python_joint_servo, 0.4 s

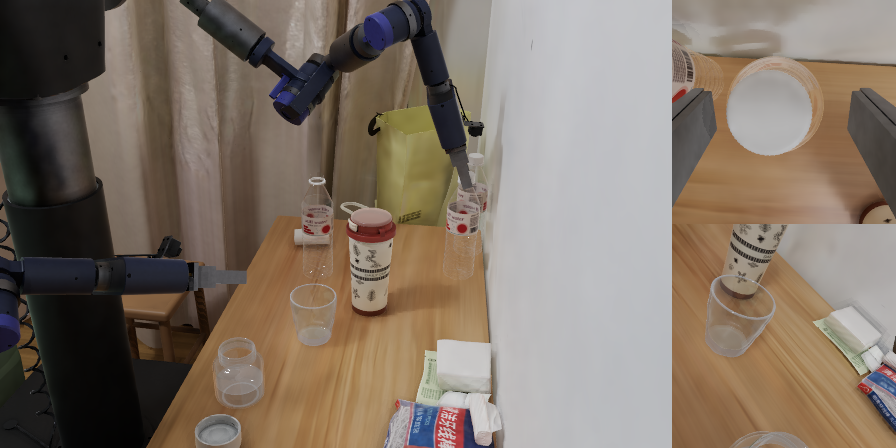R joints 61 -76 -104 -117 32 13 -53, 284 -140 181, 73 61 -30, 68 -60 43, 90. L joints 36 81 -52 -78 -23 103 -52, 638 236 216, 34 1 -94, 5 -100 1, 55. Camera 581 -943 680, -14 89 -44, 99 16 0
right.servo_j([1.069, -1.335, -1.811, -2.038, 0.558, 0.235, -0.932])
right.gripper.move(0.090)
left.servo_j([0.636, 1.420, -0.911, -1.359, -0.407, 1.798, -0.915])
left.gripper.move(0.055)

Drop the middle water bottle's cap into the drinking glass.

right.servo_j([1.071, -1.327, -1.811, -2.037, 0.561, 0.233, -0.931])
left.servo_j([0.636, 1.420, -0.911, -1.355, -0.406, 1.796, -0.913])
left.gripper.move(0.031)
